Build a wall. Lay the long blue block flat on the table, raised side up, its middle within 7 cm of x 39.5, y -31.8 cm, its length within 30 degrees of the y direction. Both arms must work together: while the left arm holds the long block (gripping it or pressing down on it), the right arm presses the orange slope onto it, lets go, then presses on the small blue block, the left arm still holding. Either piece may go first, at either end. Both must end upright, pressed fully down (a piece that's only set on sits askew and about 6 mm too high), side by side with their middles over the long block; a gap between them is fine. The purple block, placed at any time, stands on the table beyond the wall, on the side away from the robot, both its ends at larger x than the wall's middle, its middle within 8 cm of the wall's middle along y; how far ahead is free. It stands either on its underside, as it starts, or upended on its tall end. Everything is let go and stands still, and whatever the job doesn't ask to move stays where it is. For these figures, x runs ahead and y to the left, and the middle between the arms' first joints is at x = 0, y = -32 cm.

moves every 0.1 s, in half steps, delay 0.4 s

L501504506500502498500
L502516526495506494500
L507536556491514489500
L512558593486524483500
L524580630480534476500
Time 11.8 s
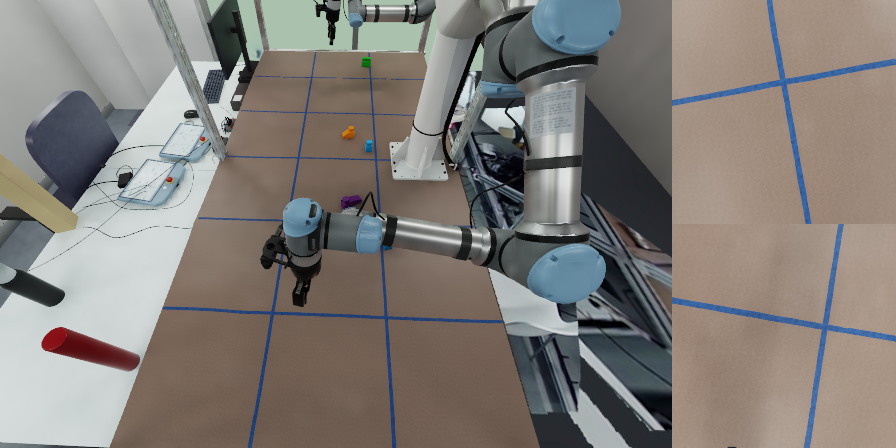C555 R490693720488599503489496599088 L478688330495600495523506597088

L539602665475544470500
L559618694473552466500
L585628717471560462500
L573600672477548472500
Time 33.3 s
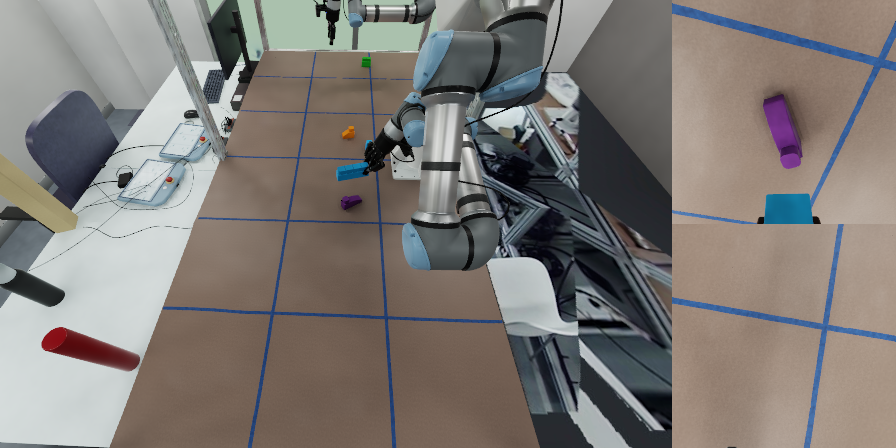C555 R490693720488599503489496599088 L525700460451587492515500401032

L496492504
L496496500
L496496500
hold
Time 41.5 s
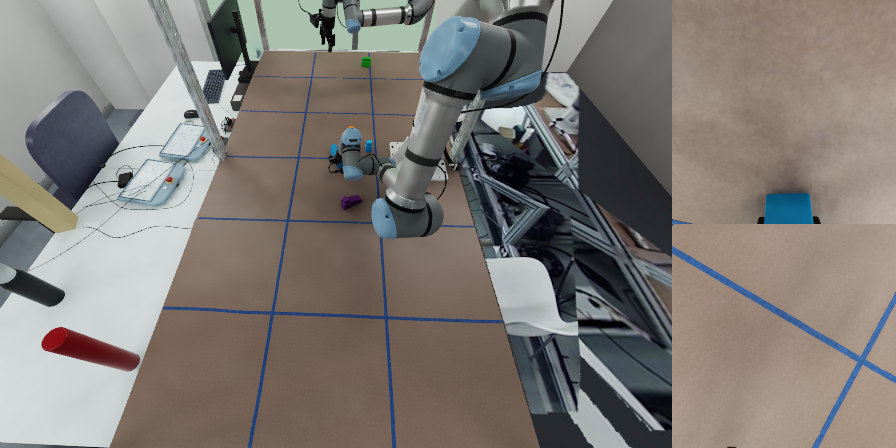C555 R484698706491599505451491587088 L503746521486586548404500472032

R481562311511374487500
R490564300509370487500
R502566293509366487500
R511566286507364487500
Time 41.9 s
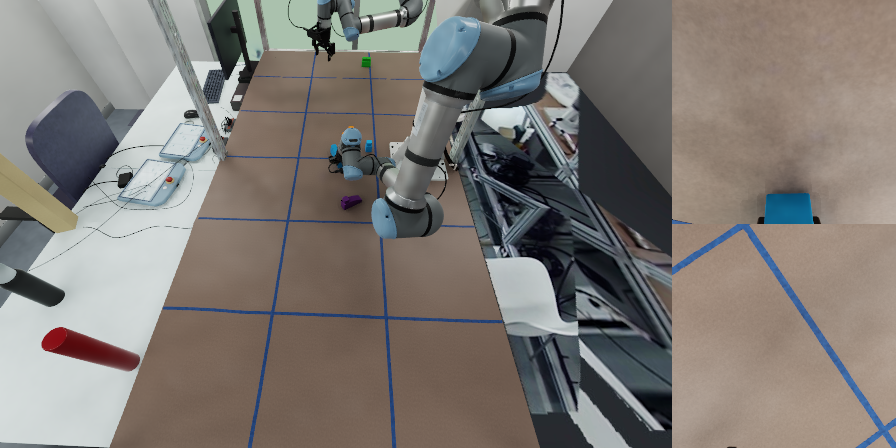C555 R479704688493600507418490556088 L503746521486586548404500472032

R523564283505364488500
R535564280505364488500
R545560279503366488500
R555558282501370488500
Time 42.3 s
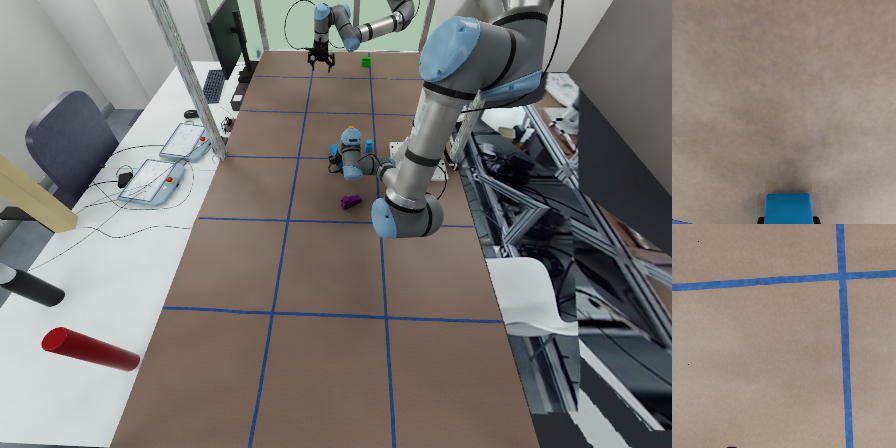C555 R477712665495600508400494505088 L503746521486586548404500472032

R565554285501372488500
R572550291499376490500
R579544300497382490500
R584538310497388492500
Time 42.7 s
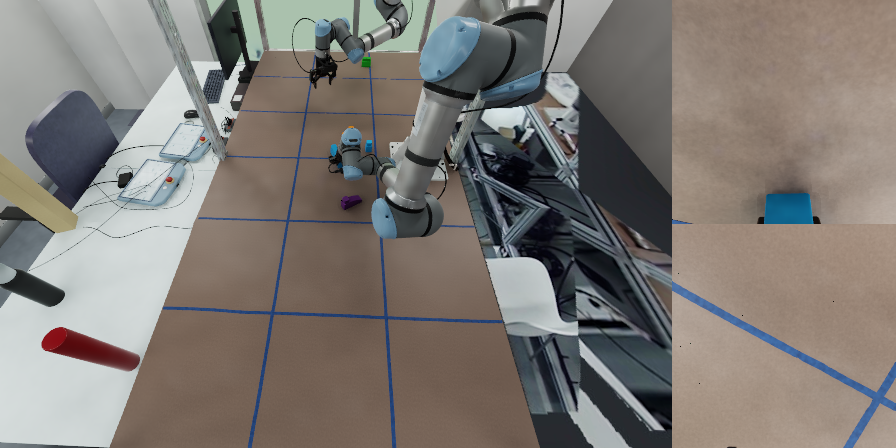C555 R481719639496600507413500451088 L503746521486586548404500472032

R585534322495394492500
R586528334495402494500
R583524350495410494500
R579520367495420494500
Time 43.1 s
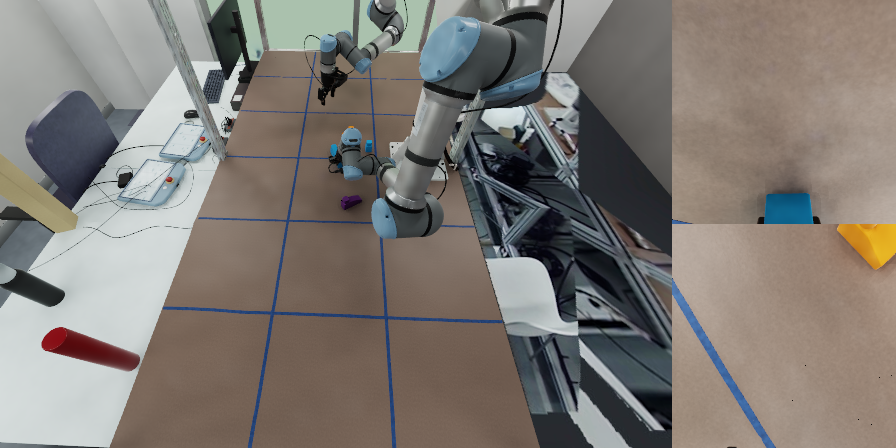C555 R489726614497600505449503414088 L503746521486586548404500472032

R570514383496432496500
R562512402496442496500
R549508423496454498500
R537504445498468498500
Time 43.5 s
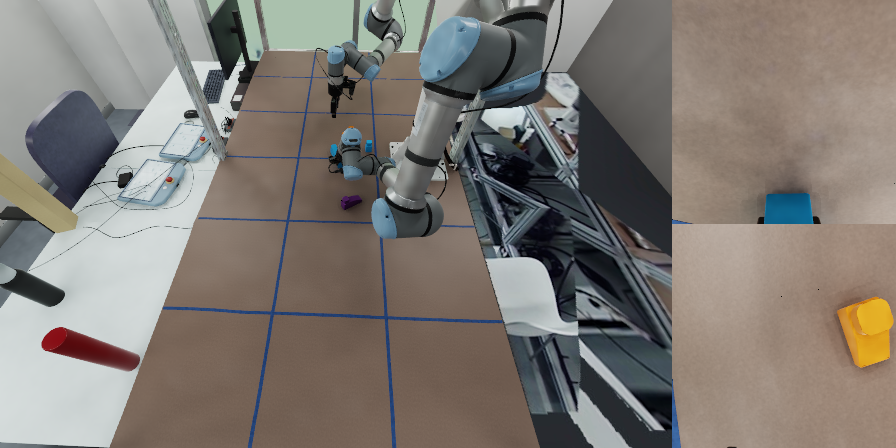C555 R499730594499600503489503401088 L503746521486586548404500472032

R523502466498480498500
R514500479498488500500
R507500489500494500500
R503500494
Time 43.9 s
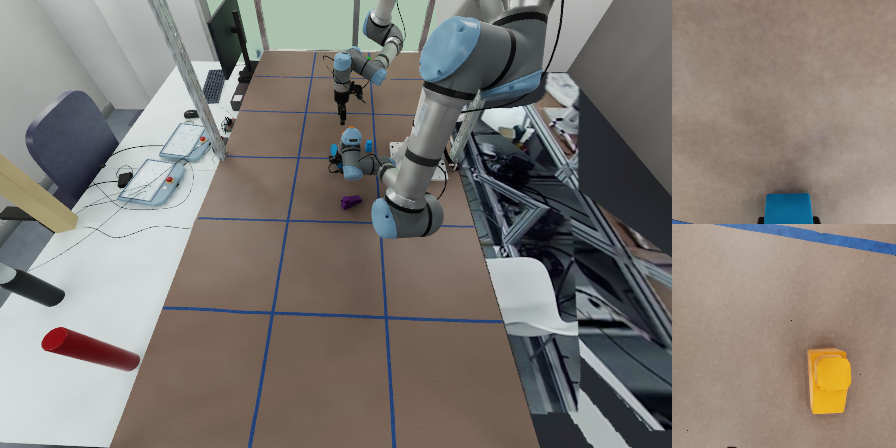C555 R506731582500600501514501401088 L503746521486586548404500472032

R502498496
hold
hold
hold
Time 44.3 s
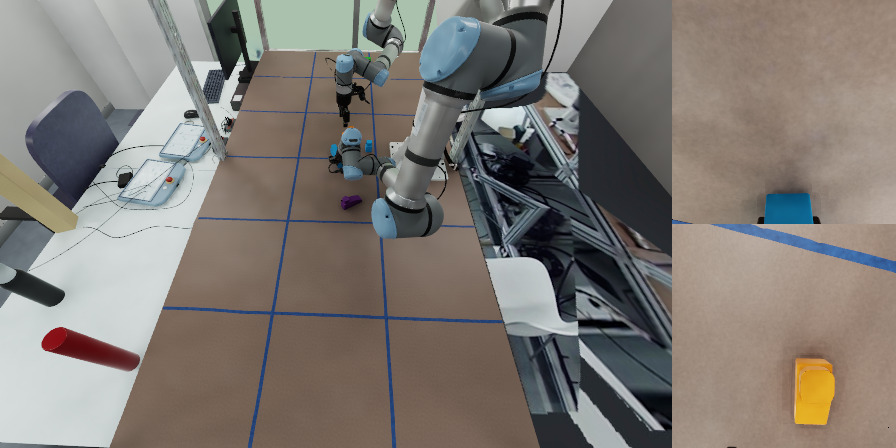C555 R509732579500600500521500402088 L503746521486586548404500472032

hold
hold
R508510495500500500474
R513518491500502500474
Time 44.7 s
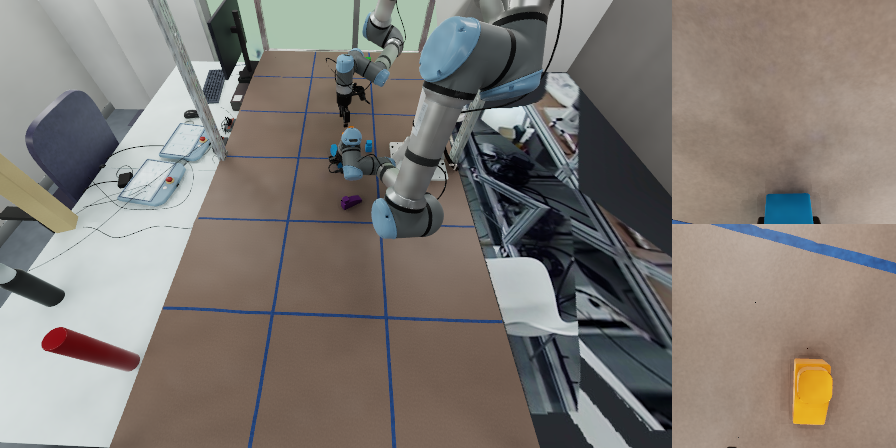C555 R509731578500600501521501402088 L503746521486586548404500472032

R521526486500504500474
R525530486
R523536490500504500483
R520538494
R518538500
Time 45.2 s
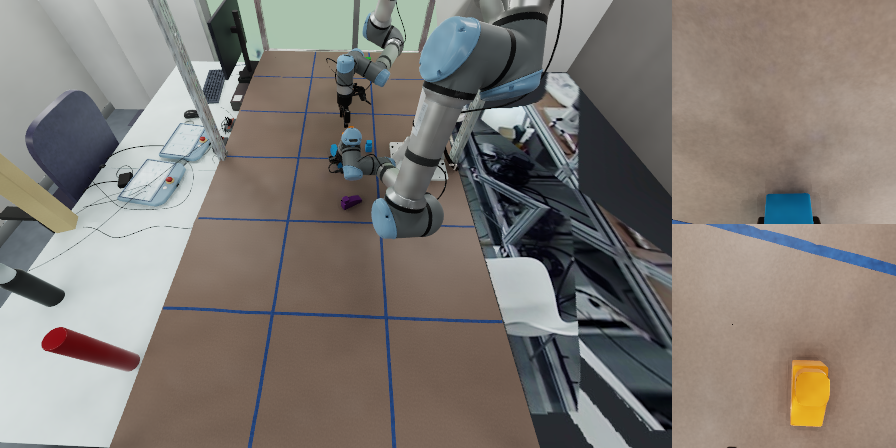C555 R510732578500600501521501402083 L503746521486586548404500472032

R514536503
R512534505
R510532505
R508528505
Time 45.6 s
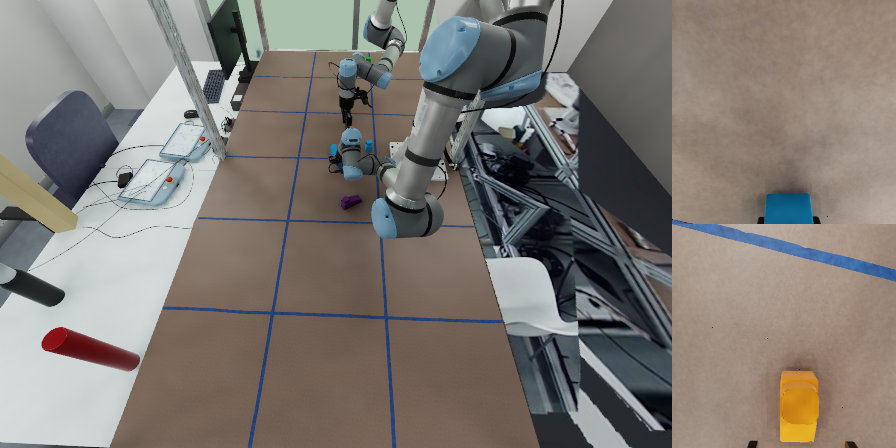C555 R512736576500600500520500402062 L503746521486586548404500472032

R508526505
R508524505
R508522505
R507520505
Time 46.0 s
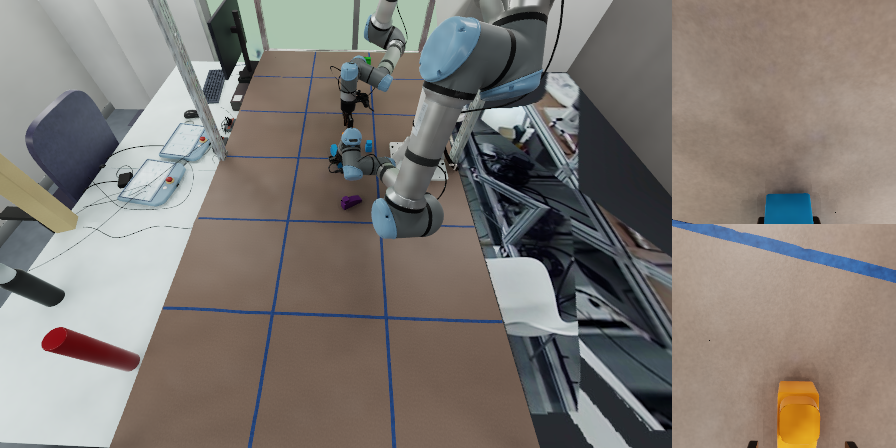C555 R514739576500600500520500402062 L503746521486586548404500472032

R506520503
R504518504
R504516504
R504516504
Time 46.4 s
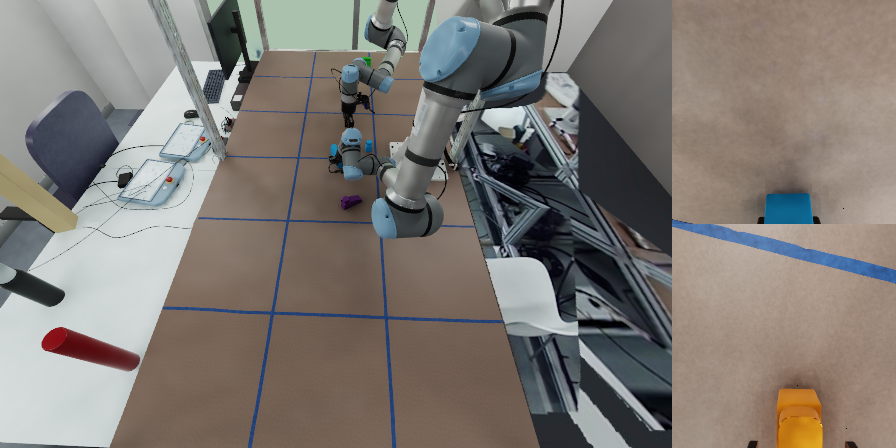C555 R515742576500600500520500402062 L503746521486586548404500472032

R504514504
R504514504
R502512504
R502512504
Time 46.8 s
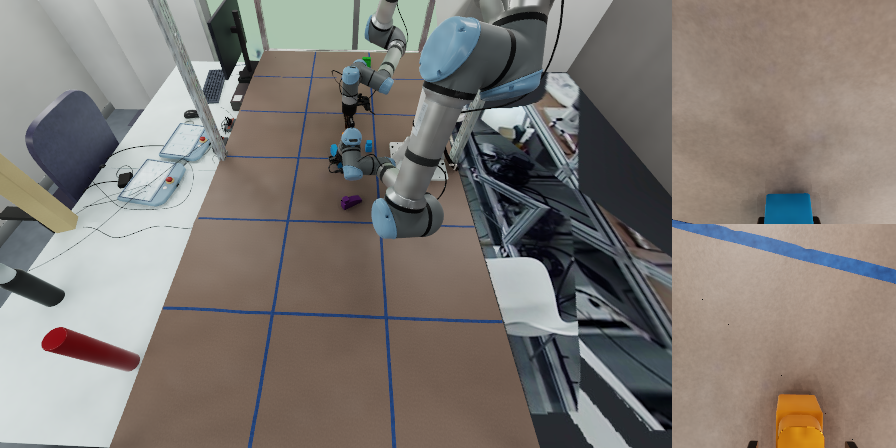C555 R515744576500600500520500402062 L503746521486586548404500472032

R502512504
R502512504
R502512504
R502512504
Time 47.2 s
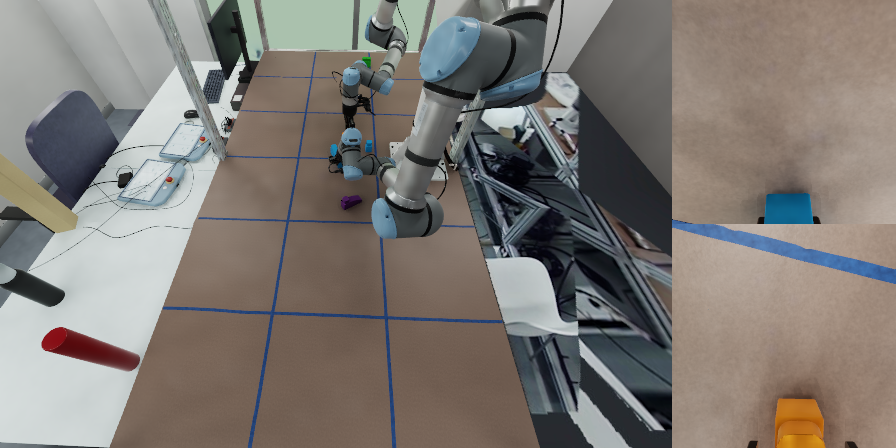C555 R516745576500600500520500402062 L503746521486586548404500472032

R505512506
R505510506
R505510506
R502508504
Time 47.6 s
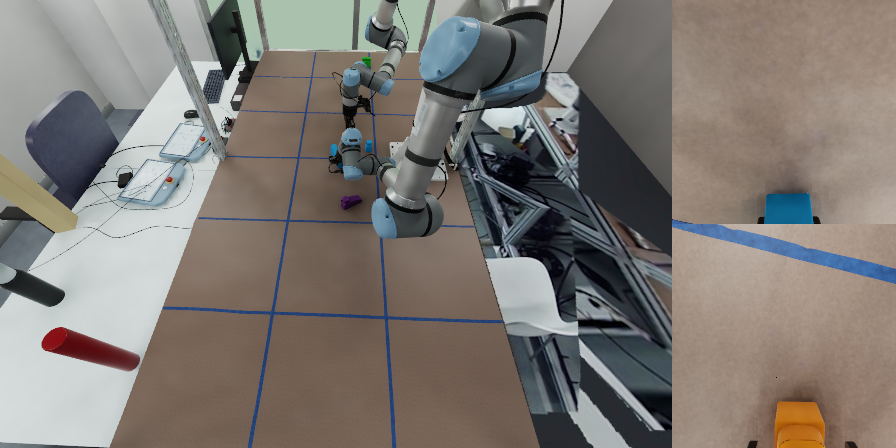C555 R516746576500600500520500402062 L503746521486586548404500472032

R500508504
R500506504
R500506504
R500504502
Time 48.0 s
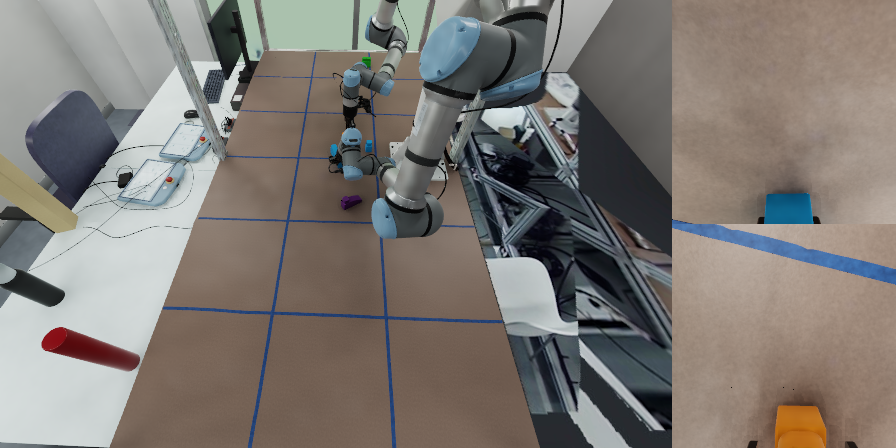C555 R517747577500600500520500402062 L503746521486586548404500472032

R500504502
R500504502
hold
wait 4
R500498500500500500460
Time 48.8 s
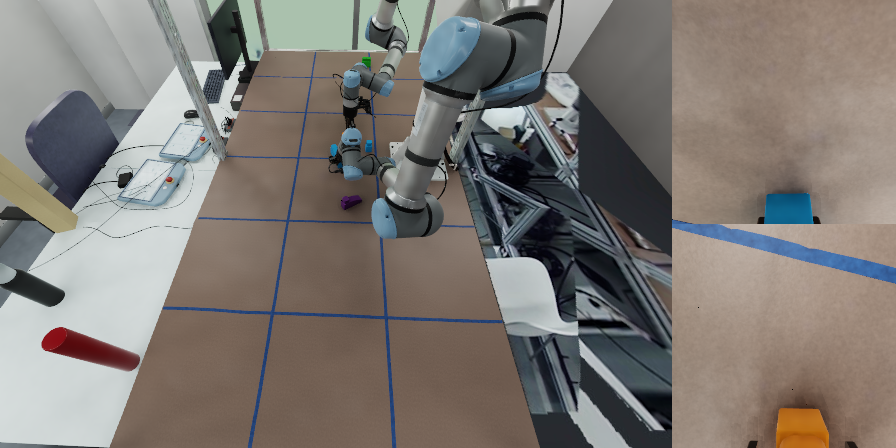C555 R517748577500600500519500402062 L503746521486586548404500472032

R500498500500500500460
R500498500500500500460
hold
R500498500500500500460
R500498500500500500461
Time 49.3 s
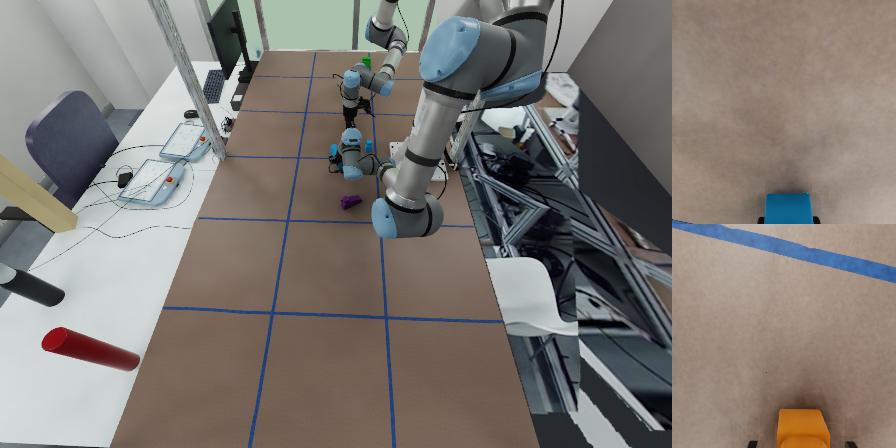C555 R517748577500600501519501402062 L503746521486586548404500472032

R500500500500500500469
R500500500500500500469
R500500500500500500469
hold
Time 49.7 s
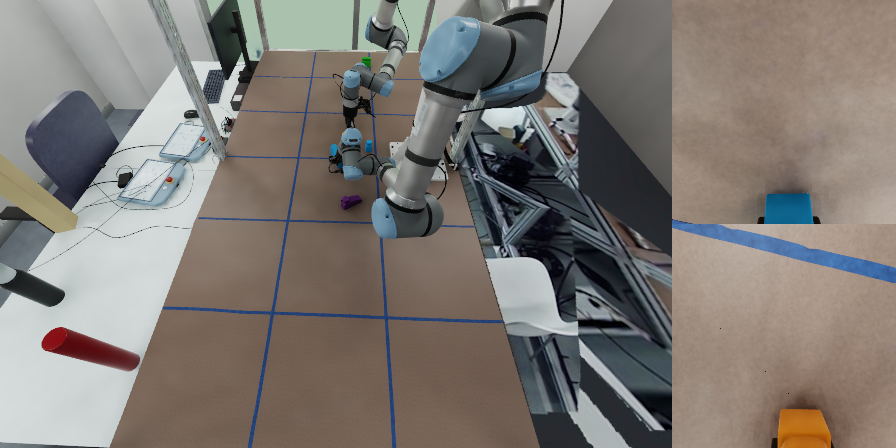C555 R517748577500600501519501402031 L503746521486586548404500472032

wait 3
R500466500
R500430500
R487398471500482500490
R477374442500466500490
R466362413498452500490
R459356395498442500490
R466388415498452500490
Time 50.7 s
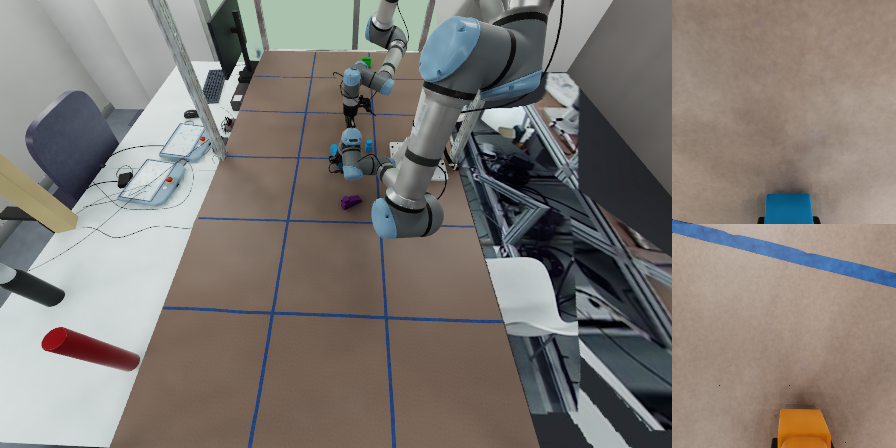C555 R517744577500600501520501402031 L503746521486586548404500472032

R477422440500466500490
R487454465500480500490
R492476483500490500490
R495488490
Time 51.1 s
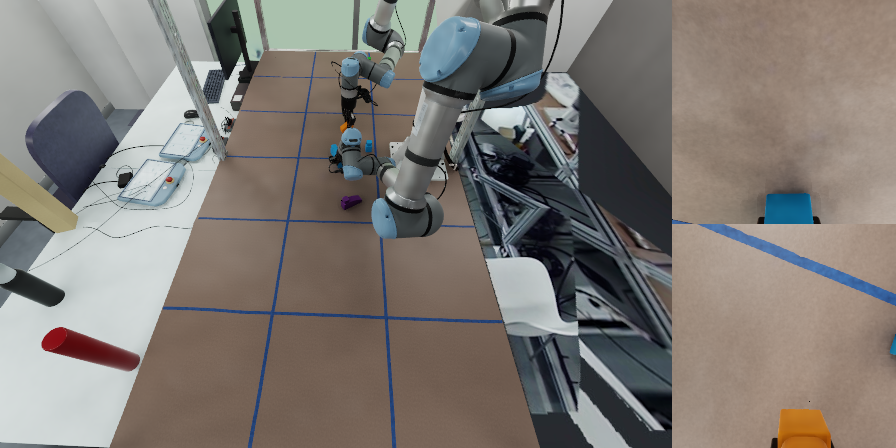C555 R514729568500600500536500407031 L503746521486586548404500472032

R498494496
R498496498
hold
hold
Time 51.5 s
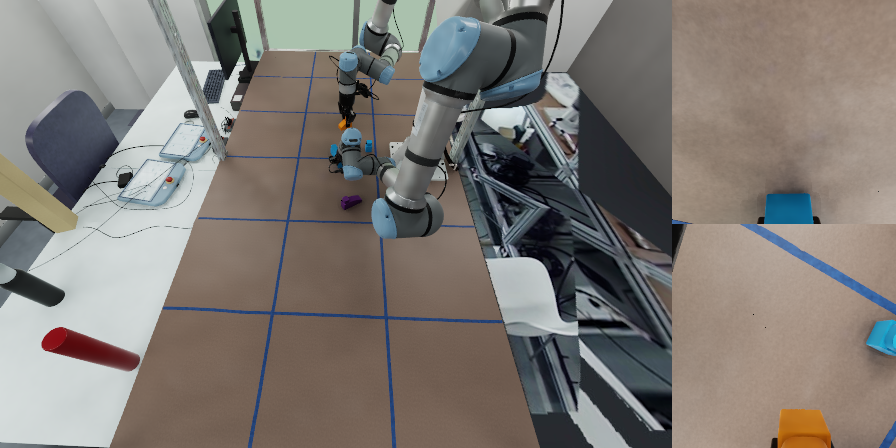C555 R512722563500600500546500411031 L503746521486586548404500472032

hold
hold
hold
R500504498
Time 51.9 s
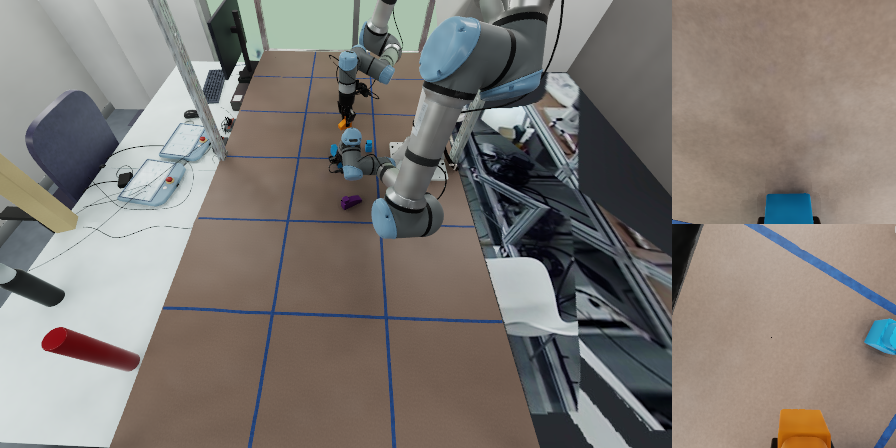C555 R511721562500600500547500412031 L503746521486586548404500472032

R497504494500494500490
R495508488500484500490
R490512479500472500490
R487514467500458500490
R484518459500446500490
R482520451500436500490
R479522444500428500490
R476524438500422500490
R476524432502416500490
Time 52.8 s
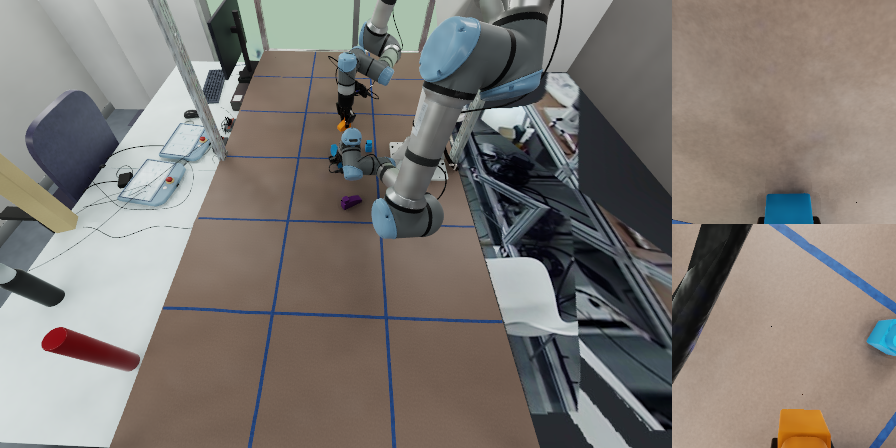C555 R510722560500600500555500417031 L503746521486586548404500472032

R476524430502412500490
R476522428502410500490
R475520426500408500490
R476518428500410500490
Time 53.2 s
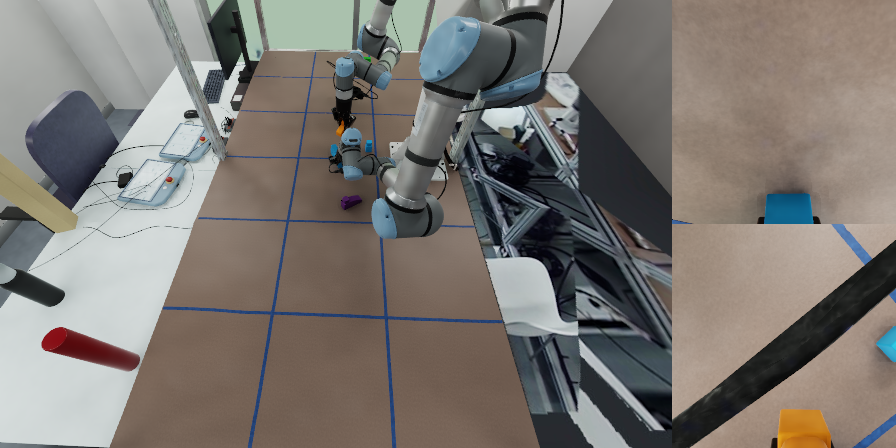C555 R507724554500600500576500435031 L503746521486586548404500472032

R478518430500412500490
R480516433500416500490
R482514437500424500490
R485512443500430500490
